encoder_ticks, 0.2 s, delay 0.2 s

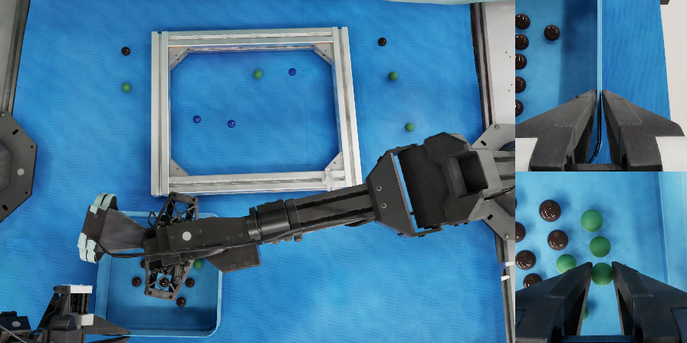R joints 13 54 -46 -4 72 25, -121 129 37, 3 18 -98, 98 -18 0, 14. L joints -65 8 44 -104 -44 54, -258 193 62, 0 -73 -68, -100 0 0, 3. Camera -159 11 791, 21 -3 -98, 2 -100 3
2197,2667,1527,1998,2863,2329,14,1313,2140,2552,864,1550,2660,3

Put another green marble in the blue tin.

2199,2677,1537,1996,2859,2333,0,1313,2140,2552,864,1550,2660,0
